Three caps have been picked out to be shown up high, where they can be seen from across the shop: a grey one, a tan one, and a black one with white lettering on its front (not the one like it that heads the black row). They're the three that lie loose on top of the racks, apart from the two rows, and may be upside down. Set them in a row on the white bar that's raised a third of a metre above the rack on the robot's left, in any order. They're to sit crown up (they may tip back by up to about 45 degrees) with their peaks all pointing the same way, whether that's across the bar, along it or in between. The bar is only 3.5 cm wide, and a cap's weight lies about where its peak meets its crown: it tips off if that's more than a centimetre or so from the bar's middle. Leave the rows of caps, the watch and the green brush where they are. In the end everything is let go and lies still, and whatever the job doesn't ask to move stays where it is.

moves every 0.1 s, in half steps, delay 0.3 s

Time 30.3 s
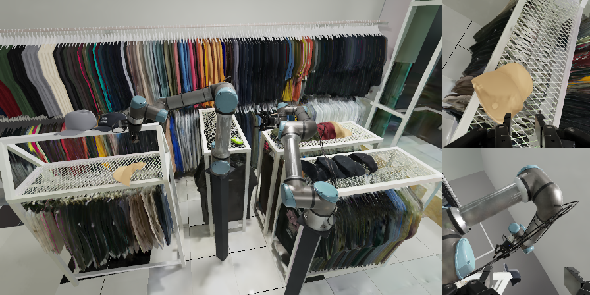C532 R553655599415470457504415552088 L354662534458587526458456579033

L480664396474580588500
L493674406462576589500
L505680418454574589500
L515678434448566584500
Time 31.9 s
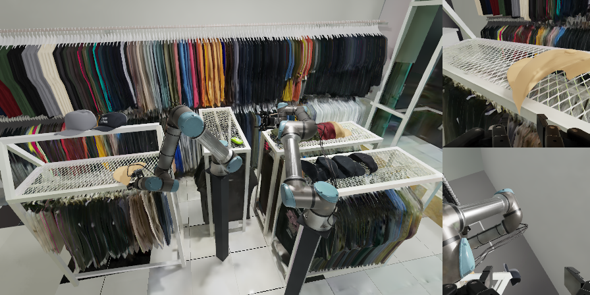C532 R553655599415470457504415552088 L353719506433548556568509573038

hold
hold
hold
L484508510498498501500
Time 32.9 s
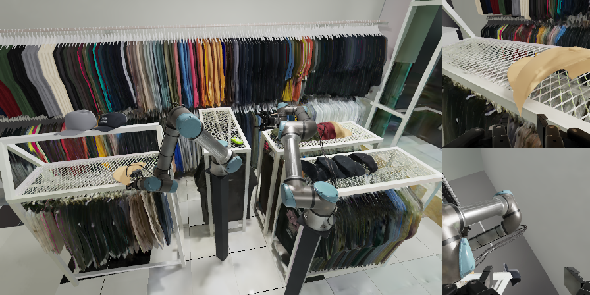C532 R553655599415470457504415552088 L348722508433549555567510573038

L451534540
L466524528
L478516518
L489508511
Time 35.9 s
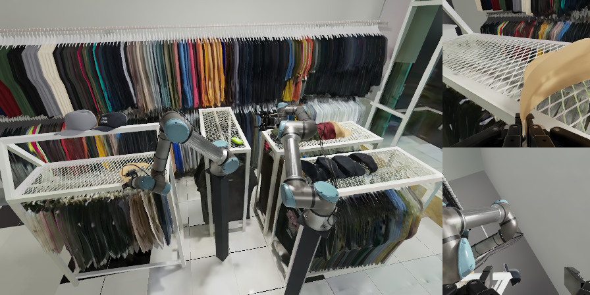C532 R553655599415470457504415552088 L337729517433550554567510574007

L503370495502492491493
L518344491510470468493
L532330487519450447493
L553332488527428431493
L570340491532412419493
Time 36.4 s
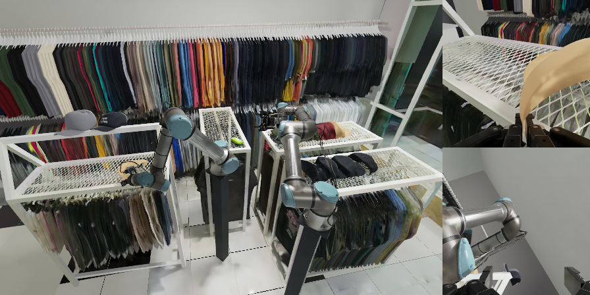C532 R553655599415470457504415552088 L337718517433552553565507575007

L589346499533400416493
L601352506533392414493
L616350514530386419493
L626350522527382422493
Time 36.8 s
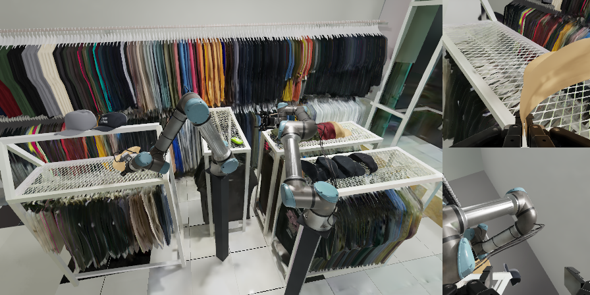C532 R553655599415470457504415552088 L343698516437566540538481591007

L632350537522382428493
L635348547517382433493
L631356564514386436493
L627362578512390439493
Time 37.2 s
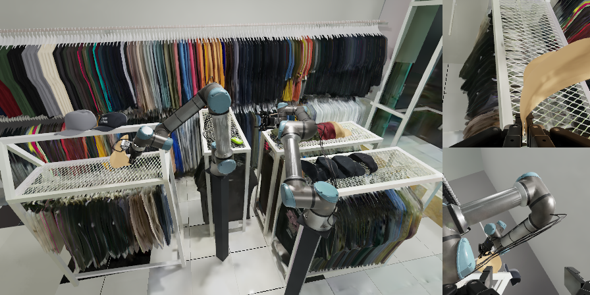C532 R553655599415470457504415552088 L356681518449583522483465592007

L619368594509394442493
L612374609506398445493
L606376623497404449493
L600378634489408451493
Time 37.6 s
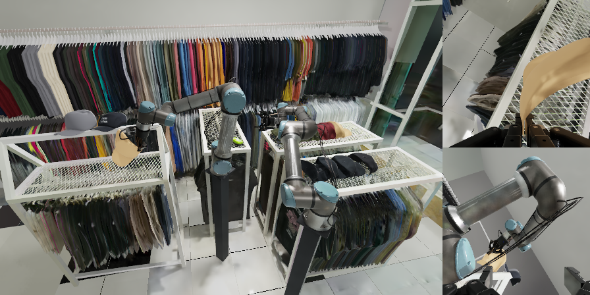C532 R553655599415470457504415552088 L369666525465593509439470574007

L596378642476416459493
L591378645466424466493
L586384649452432476493
L580390650441440483493
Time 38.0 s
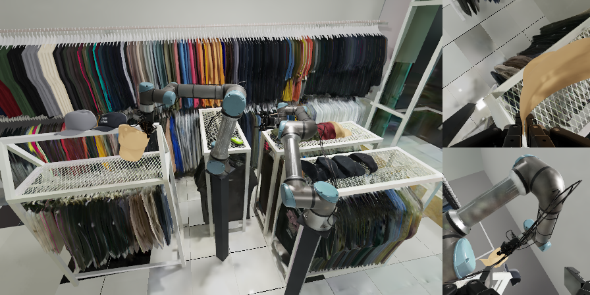C532 R553655599415470457504415552088 L381652540486599499410488542007

L569404655428448493493
L559414658417454500493
L544436670404468511493
L532454680396482520493
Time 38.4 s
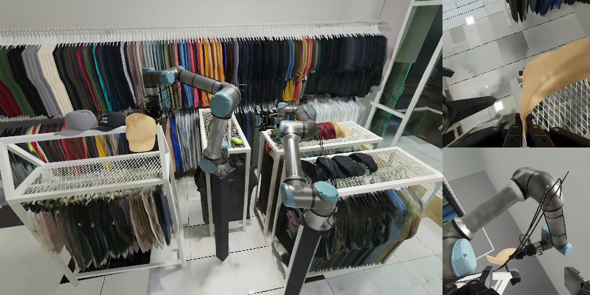C532 R553655599415470457504415552088 L392638558502598480401505513007

L516480688395510524493
L505502695399534523493
L495524682412558511493
L487542667425572498493
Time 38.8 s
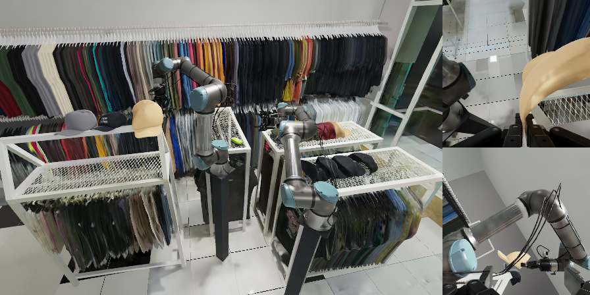C532 R553655599415470457504415552088 L398630578507583445400506496007

L486548634443570487493
L487548605455564479493
L492538569470546481493
L494524541482530486493
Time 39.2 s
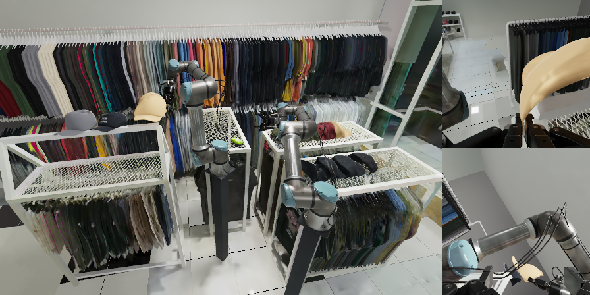C532 R553655599415470457504415552088 L397633602486554417402503518007

L497514519489516490493
L498508509495508495493
L499504502
hold
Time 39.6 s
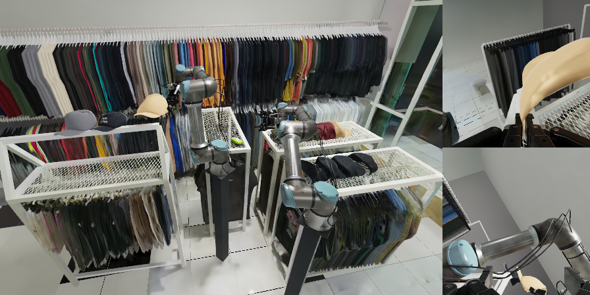C532 R553655599415470457504415552088 L396637610475545414407513534007

hold
hold
hold
hold
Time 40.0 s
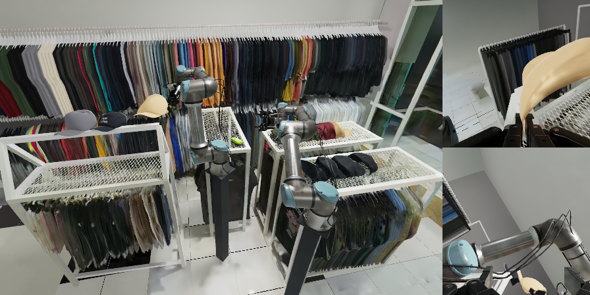C532 R553655599415470457504415552088 L396638611473544414408515536007

hold
L489502476499498498493
L479504454498498494493
L465506423497500490493
L455506400497500488493
L450508393495500489493
L450508391495500489493
L457514404495500489493
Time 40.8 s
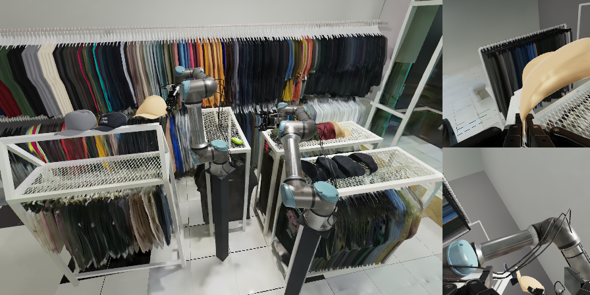C532 R553655599415470457504415552088 L394638606475544414408517536007

L464520419495500491493
L475524445498500494493
L484528465
L492524479499500498520
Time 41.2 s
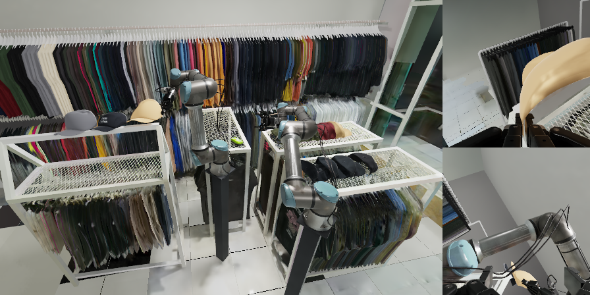C532 R553655599415470457504415552088 L388640594477543413409522535007

L497520488499500498520
L498512494500500500520
L499508496500500500520
L499504498500500500510
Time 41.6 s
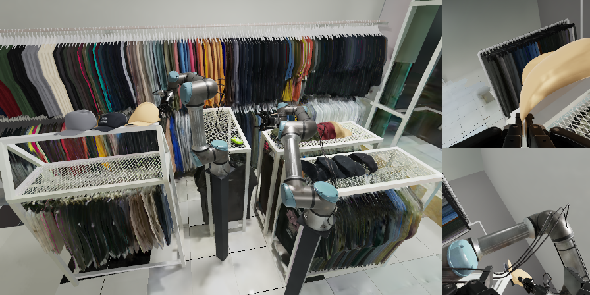C532 R553655599415470457504415552088 L386643589478543413410524535007

hold
hold
hold
hold
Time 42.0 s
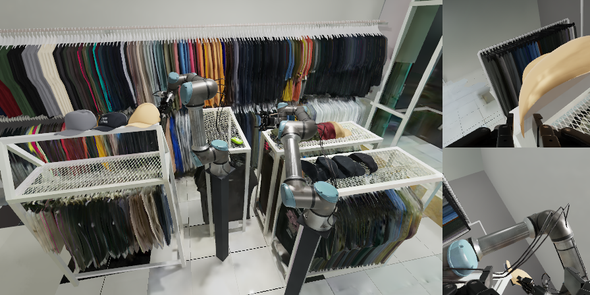C532 R553655599415470457504415552088 L385644588478543412410524535027

L508498521
L515498541
L529496577
L539492607
L543478629500500500530
